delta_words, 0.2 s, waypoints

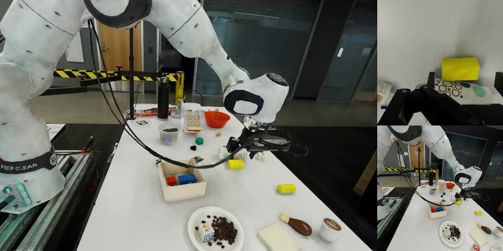R 246 393 620, -3 96 29, -99 1 -14, 79. Camera 463, 4 40 91, 100 -9 0

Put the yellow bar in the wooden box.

R right 4 down 1 away 3 tipaway 1 ccw 2 tipleft 1 open 1
